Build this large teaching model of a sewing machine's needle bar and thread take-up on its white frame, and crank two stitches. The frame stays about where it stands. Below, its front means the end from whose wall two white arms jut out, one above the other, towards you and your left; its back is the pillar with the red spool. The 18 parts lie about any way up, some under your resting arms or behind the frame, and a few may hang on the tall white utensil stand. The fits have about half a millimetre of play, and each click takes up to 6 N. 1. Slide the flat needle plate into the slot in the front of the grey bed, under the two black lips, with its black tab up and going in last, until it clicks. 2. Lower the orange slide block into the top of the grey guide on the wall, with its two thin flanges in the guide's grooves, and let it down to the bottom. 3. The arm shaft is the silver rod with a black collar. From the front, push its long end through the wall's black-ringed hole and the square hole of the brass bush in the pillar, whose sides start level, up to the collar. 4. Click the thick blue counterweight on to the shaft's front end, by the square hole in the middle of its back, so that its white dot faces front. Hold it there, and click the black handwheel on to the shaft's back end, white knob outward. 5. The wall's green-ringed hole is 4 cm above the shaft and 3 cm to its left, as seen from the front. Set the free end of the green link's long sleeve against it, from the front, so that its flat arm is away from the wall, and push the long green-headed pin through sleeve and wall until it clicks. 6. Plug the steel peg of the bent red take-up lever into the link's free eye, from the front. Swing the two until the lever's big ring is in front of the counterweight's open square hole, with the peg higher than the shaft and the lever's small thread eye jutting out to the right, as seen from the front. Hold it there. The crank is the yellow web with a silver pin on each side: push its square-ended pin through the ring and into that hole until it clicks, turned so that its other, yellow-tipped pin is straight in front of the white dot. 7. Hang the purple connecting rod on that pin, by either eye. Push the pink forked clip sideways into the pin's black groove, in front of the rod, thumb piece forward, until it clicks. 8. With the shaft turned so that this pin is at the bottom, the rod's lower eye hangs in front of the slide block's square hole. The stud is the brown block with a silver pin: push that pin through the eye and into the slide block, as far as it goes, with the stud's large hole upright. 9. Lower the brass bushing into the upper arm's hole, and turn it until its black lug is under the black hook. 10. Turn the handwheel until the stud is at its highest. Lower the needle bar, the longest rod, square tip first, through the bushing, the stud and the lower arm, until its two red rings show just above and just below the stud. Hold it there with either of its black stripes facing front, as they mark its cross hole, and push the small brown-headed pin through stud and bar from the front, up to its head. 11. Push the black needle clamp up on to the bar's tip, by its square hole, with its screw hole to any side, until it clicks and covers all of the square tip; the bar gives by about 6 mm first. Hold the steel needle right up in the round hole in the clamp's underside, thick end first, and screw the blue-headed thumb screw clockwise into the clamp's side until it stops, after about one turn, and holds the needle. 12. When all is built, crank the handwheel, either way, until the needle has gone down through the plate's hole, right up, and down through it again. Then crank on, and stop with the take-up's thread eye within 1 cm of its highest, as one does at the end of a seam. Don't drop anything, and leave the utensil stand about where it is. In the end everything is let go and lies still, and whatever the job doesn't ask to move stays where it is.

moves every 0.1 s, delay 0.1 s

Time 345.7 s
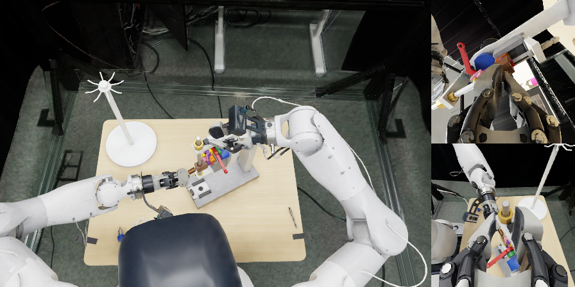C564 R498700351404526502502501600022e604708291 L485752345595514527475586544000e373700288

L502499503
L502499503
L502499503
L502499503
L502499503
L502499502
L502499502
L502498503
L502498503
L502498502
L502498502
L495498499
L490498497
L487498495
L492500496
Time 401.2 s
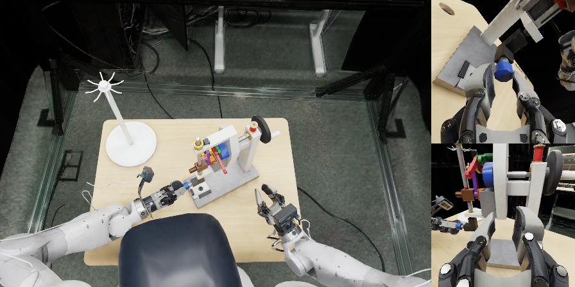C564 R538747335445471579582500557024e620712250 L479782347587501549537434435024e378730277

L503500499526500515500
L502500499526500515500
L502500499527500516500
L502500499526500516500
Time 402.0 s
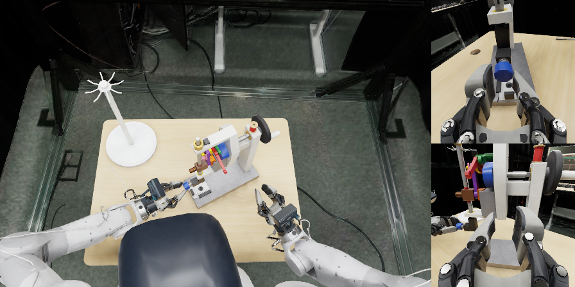C564 R538747335445471579582500557024e620712250 L480781347587501550549521415024e378730279

L503500499527500515500
L502500499526501515500
L502500499526501516500
L502500500526500516500
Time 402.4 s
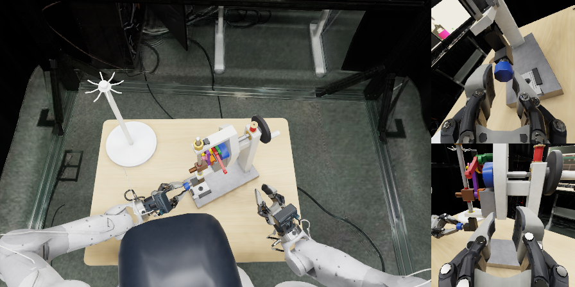C564 R538747335445471579582500557024e620712250 L480781347587500550541558429024e379729280

L502500499526500515500
L502500499526500515500
L502500499527500516500
L502500500527500516500
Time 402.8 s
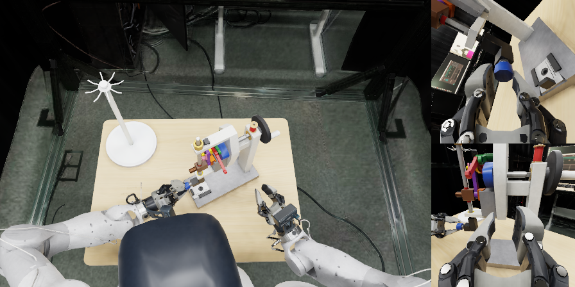C564 R538747335445471579582500557024e620712250 L480781347586500550524588460024e379727283

L502500500526500515500e501501501
L502500500514500509500e500503498
L501500500503500502500
hold
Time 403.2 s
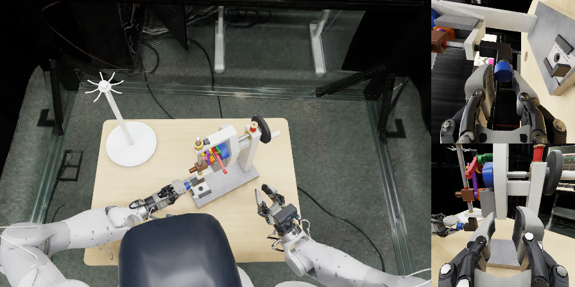C564 R538747335445471579582500557024e620712250 L480781347587500550508599487024e380726284

hold
hold
hold
L501500500500500499514
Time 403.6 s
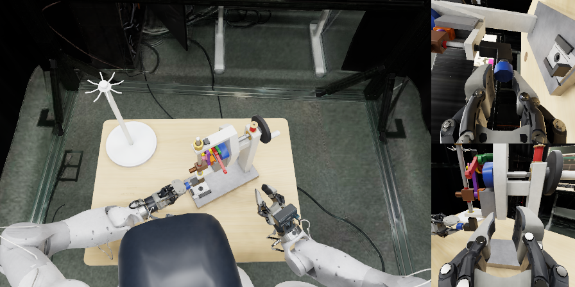C564 R538747335445471579582500557024e620712250 L480781347587500550508599487024e380726284

L501500500500500500512
L501500500500500500508
hold
hold
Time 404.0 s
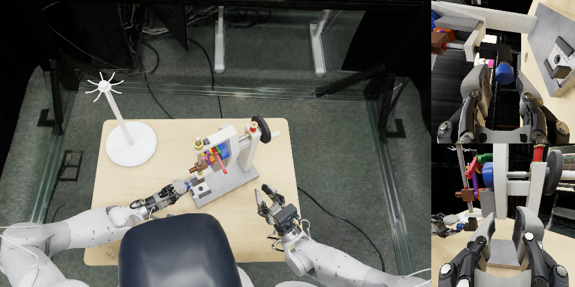C564 R538747335445471579582500557024e620710249 L481781347587499550509599487034e379726283

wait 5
R504505500497501496500 L495500497
R509511500494501493500 L492500495
R516518502488503486500 L488501492
R521524504483505480500 L485501489
R522521504482506479500 L481501487497501499500e487499482
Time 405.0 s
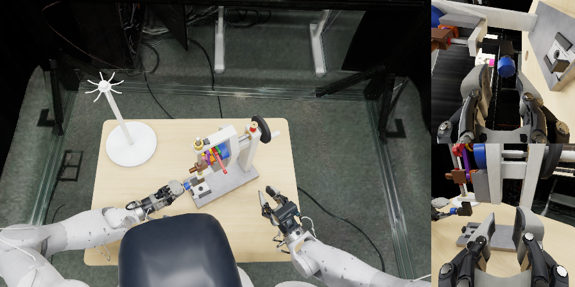C564 R544756336446496584584494554024e621702246 L476780345587499550508599487034e377725281

R521519503481507480500 L480500487495502498500e486498480
R520518502481507481500 L479491495488503494500
R520517500481508481500 L481483500482505490500
R520516499481509482494 L485476507481506489500
